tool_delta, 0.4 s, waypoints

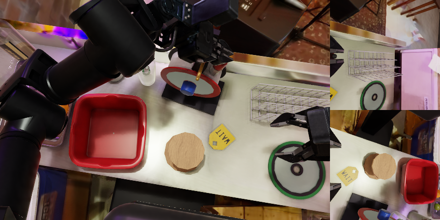R 242 500 54, -50 87 -3, -6 0 100, 54. L 139 511 248, 77 63 -7, -10 1 -100, 10. Camera 802, 0 97 23, 100 0 0

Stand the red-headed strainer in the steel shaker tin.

R499501499500500500501 L508500493500500500494
